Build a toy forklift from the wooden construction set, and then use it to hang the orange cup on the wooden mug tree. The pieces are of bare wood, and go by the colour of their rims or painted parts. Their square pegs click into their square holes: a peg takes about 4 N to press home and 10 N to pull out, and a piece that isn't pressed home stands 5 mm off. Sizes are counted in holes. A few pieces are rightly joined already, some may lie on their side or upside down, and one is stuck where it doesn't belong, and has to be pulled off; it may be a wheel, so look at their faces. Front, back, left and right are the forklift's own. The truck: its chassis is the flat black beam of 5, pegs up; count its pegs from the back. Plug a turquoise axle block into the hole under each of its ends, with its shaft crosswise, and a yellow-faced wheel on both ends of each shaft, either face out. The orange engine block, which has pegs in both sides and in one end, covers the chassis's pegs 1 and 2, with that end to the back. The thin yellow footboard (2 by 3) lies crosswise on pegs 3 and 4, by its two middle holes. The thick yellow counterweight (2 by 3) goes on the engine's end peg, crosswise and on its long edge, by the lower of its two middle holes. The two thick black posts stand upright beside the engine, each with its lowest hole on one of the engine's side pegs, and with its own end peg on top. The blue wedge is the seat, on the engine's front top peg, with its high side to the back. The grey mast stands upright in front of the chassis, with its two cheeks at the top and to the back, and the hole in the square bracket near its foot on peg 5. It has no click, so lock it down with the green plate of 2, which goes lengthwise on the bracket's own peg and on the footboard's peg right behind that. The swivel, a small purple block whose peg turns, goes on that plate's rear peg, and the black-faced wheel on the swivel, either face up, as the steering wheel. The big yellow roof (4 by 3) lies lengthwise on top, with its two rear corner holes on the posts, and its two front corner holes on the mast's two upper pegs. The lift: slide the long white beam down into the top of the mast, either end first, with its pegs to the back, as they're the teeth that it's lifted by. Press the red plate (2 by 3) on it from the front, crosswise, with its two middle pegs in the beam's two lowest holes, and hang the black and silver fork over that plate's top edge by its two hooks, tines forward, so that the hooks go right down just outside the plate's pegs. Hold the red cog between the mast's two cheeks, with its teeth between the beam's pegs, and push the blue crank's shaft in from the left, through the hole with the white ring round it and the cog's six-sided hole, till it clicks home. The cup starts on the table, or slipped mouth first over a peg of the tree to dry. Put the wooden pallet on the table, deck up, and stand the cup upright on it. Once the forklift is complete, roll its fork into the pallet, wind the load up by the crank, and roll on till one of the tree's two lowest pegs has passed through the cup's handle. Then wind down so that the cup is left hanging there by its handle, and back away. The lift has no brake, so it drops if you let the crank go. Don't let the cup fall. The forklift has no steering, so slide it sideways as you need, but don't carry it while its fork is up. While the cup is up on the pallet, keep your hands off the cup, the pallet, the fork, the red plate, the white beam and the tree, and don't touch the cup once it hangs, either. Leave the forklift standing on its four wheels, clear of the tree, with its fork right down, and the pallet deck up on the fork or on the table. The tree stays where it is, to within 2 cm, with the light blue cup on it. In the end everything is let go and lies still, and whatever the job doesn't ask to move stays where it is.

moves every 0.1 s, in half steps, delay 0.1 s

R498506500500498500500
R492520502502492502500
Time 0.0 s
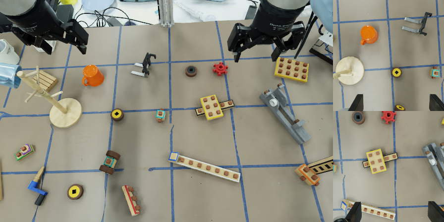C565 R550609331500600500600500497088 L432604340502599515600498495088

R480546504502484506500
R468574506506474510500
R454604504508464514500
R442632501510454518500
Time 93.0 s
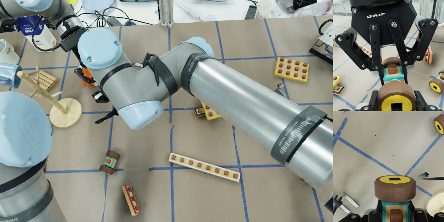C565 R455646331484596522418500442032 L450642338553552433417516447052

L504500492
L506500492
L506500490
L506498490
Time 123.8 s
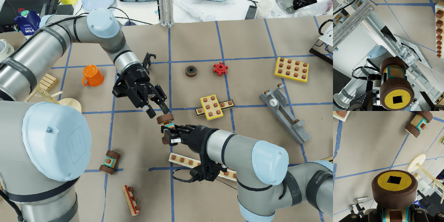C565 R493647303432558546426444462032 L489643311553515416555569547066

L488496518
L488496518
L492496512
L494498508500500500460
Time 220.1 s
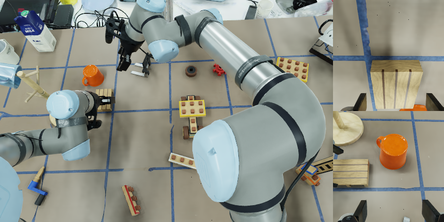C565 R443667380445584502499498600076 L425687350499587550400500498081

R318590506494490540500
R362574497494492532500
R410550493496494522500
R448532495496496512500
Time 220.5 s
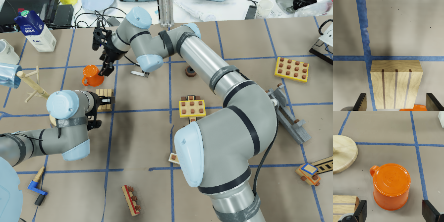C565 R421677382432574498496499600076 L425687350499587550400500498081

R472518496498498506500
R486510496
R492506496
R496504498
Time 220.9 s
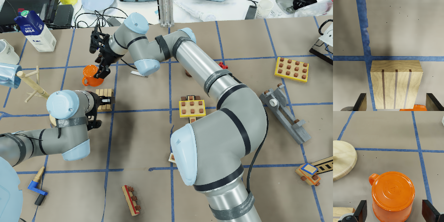C565 R417679382429571496495500600076 L425687350499587550400500498081

R498504498
hold
hold
hold
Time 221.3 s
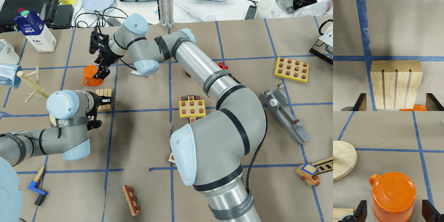C565 R416680382429571496494500600076 L425687350499587550400500498081

hold
R494504500500500500512
R488510498500500500512
R484514498500500500512
R480516498500498500512
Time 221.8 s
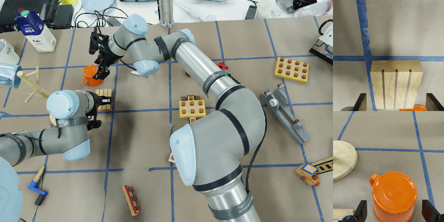C565 R416681381429571496494500600079 L425687350499587550400500498081

R480518500500498500506
R480518500
R486512500
R486512500
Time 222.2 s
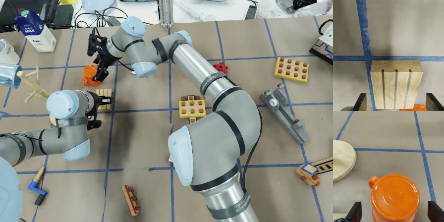C565 R413683381429571495494500600088 L425687350499587550400500498081

R488510498
R488510498
R488510498
R490510500
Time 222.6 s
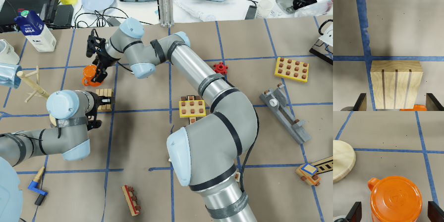C565 R412684381429571495493500600088 L425687350499587550400500498081

R490510500
R492510500
R492508500
R492508500
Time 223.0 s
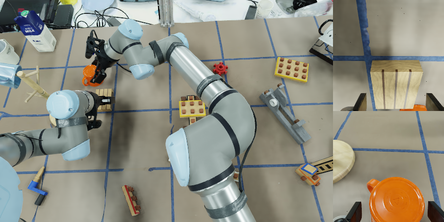C565 R410685381429571495493500600088 L425687350499587550400500498081

R492506500
R494506500
R494506500
R494506500
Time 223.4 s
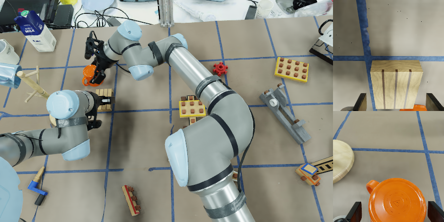C565 R409686381429571495493500600088 L425687350499587550400500498081

R494506500
R494506500
R494506500
R494506502
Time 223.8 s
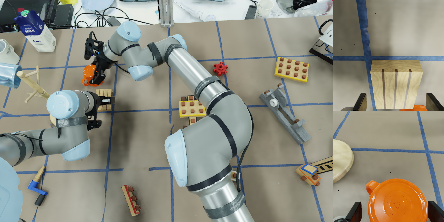C565 R409687381429571495493500600088 L424687350499587550400500498081

R496504502
R496504502
R498502500
hold
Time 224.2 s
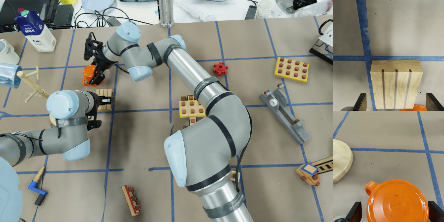C565 R408688381429571495493500600088 L424687350499587550400500498081

hold
hold
R500500500500500500460
R500500500500500500460
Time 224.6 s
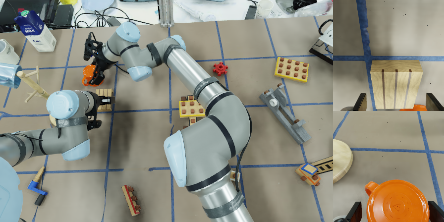C565 R408688381429571495493500600088 L424687350499587550400500498081

R500500500500500500460
hold
R500500500500500500460
R500500500500500500460
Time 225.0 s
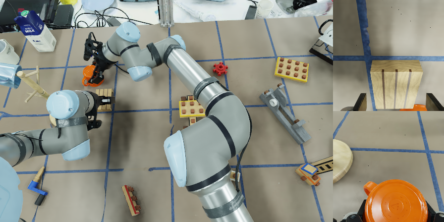C565 R408688381429571495493500600069 L424687350499587550400500498081

R500500500500500500460
R500500500500500500460
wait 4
R500466500
R500430500
R520394502
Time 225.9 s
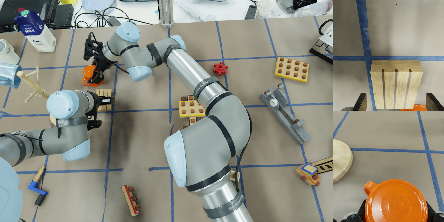C565 R408688381429571495493500600069 L424687350499587550400500498081

R538364504
R558350505
R572348507
R578344507
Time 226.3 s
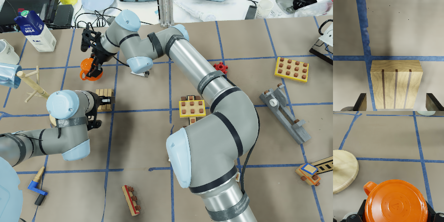C565 R412674381430571495493501600069 L424687350499587550400500498081

R582344507
R582344507
R584344505
R584344505
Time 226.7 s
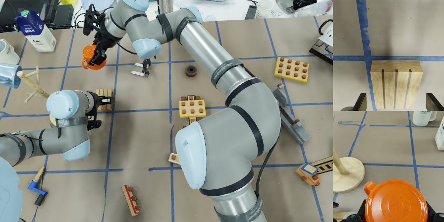C565 R421656382430571495493501600069 L424687350499587550400500498081

R584344505
R564380503
R544414504
R526448502
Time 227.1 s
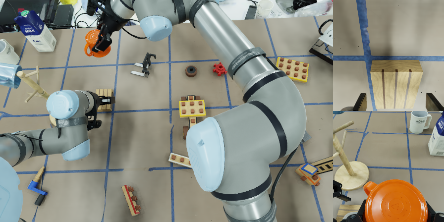C565 R430640382430571495493501600069 L424687350499587550400500498081

R514468502
R506480502
R504486502
R502490502
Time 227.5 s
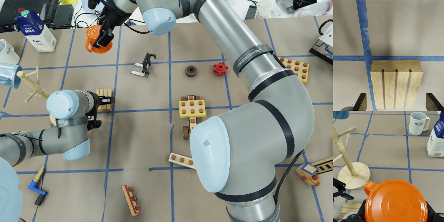C565 R432635383430571495493501600069 L424687350499587550400500498081

R502492500
R500496500
hold
hold
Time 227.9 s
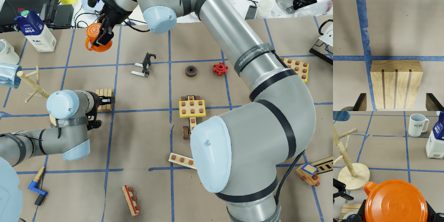C565 R433634383429571495493500600069 L424687350499587550400500498081

R498504500
R498504500
R498504500
R500504500
R500504500
R500504500
R500504500
R500504500
R500504500
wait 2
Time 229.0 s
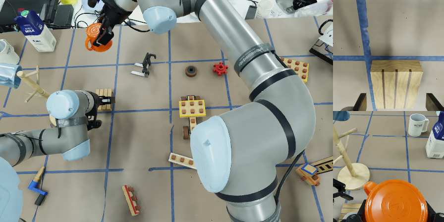C565 R433634383429571495493500600069 L424687350499587550400500498081

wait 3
R510504500494504498490
R520510500488508496490
R530516500484512494490
R540520500480514492490
R534516500484512494490
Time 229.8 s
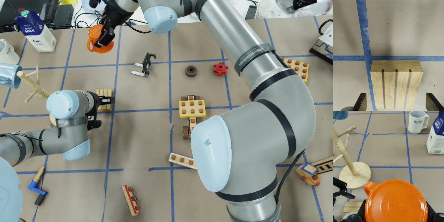C565 R434636383430571494496504600069 L424687350499587550400500498081

R536514500482514494490
R538514498482514494490
R540516498480516492490
R544516496478516492490
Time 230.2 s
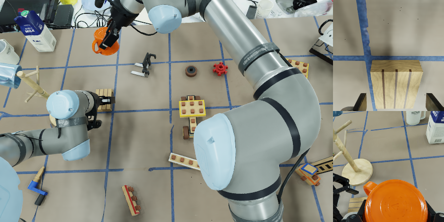C565 R438639382432573492502512599069 L424687350499587550400500498081

R536512498482514492490
R538512496482514492490
R538512496482514492490
R542514494480516492490
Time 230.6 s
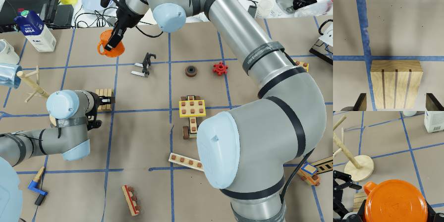C565 R443641382434574490508521597069 L424687350499587550400500498081

R544516494478516492490
R536512496482514494490
R536512494482514494490
R538512494482514492490
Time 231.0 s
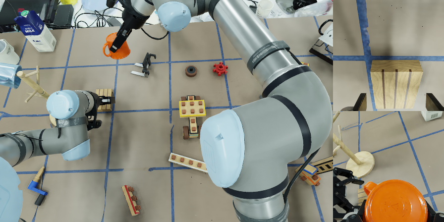C565 R448644381436575488515529595069 L424687350499587550400500498081

R540512492480514492490
R544514490478516492490
R536510492482514494490
R536510492482514492490
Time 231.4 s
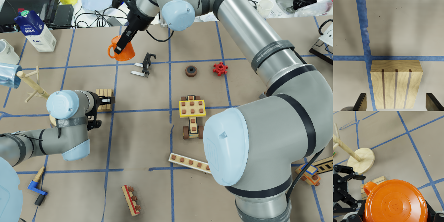C565 R452646380437576485522536591069 L424687350499587550400500498081

R538510490482514492490
R540510490480516492490
R544512488480516490490
R536508490484514492490
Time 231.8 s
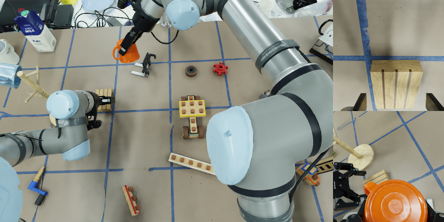C565 R456648379439577482528542586069 L424687350499587550400500498081

R536508490484514492490
R536508488482514492490
R540510486480514492490
R542512486478516492490
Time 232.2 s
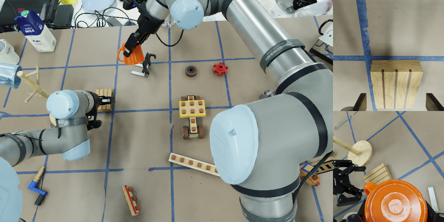C565 R461650377440578480535547581069 L424687350499587550400500498081

R534508488482512492490
R536508488482514492490
R536508486482514492490
R540508484480516490490
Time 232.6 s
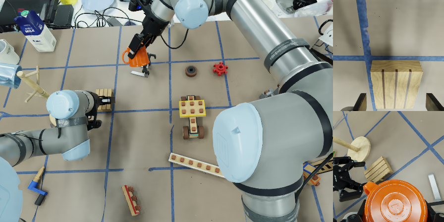C565 R465652376442578477541553574069 L424687350499587550400500498081

R542510482480516490490
R534506486484512492490
R534506486484514492490
R536506484482514492490
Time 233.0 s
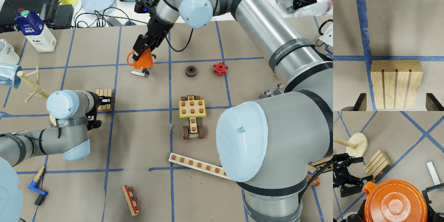C565 R469653374443578474547557567069 L424687350499587550400500498081

R540506482480516492490
R542508480478516490490
R534504484484512492490
R534504484484512492490
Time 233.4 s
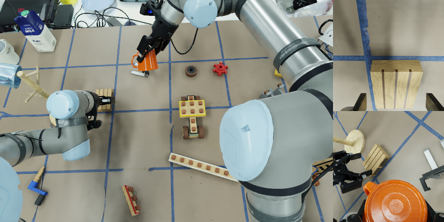C565 R473655371444578471553560559069 L424687350499587550400500498081

R534504482482514492490
R538504480480514490490
R540506478478516490490
R532504484484512492490
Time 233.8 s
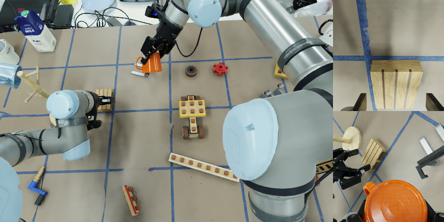C565 R477656369446577468558563552069 L424687350499587550400500498081

R534504482484514492490
R534502480482514490490
R538504478480514490490
R540504476480516488490
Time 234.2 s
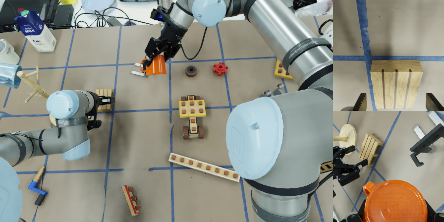C565 R481657367447577465563564543069 L424687350499587550400500498081

R542504474478516488490
R542502474478516488490
R542502472478516488490
R542502472478516488490
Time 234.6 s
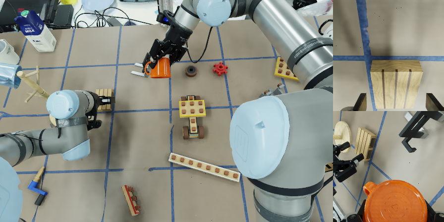C565 R486658364448576461569564533069 L424687350499587550400500498081

R540502472478516488490
R540502470478516488490
R540500470476518488490
R540500470476516488490
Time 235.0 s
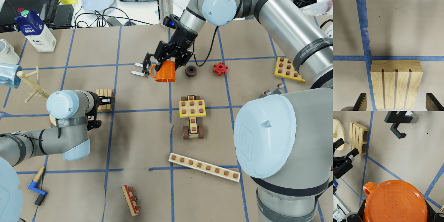C565 R491659360449575457574563522069 L424687350499587550400500498081

R540500470476516488490
R540498470478516488490
R540498468478516488490
R540498468478516488490
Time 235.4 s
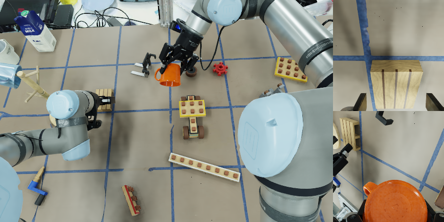C565 R495659356450573453578561511069 L424687350499587550400500498081

R538498468478516488490
R538496468476516486490
R538496466476516486490
R536496468478516486490
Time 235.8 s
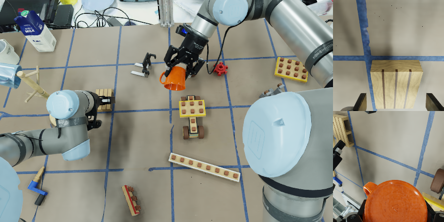C565 R500660352450570449582558499069 L424687350499587550400500498081

R536494466478514488490
R536494466478514488490
R536494466476514488490
R536494466478514488490
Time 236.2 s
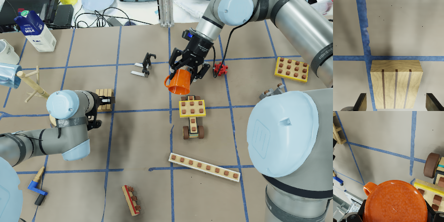C565 R504659348451568446584552489069 L424687350499587550400500498081

R536492466476514486490
R536492466478514486490
R536492464476514486490
R534492466478514486490
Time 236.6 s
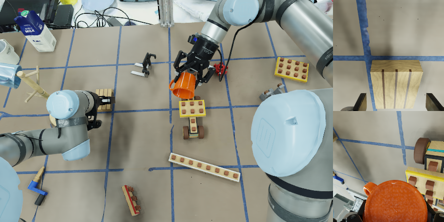C565 R508659344451565442586546479069 L424687350499587550400500498081

R534490464478514486490
R532490464478514486490
R532488464476514486490
R532488466478514488490
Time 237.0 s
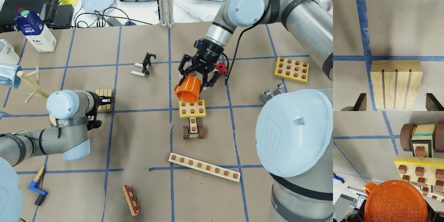C565 R512658340451562438587539470069 L424687350499587550400500498081

R532488464476514488490
R532488464476512486490
R532486462476512486490
R530486464478512486490
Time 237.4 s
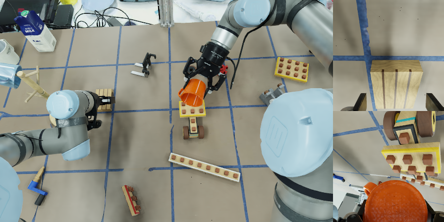C565 R515657335451558435587530462069 L424687350499587550400500498080

R530486464478512486490
R530484464478512486490
R530484464476512486490
R528484464478512488490
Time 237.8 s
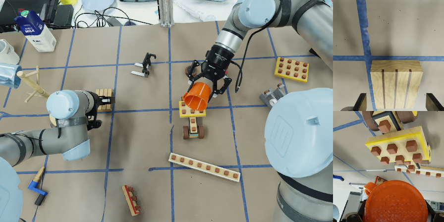C565 R519656331451554432587521455069 L424687350499587550400500498080

R528484464476512488490
R528484464476512486490
R528482462476512486490
R526482464478510486490
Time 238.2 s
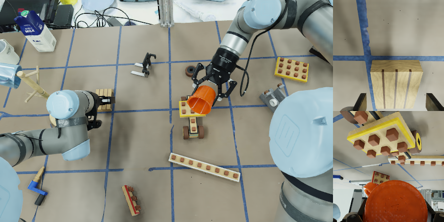C565 R522655327450550429585512449069 L424687350499587550400500498080

R526482464478510486490
R526480464478510486490
R526480462476510486490
R526480464478510486490
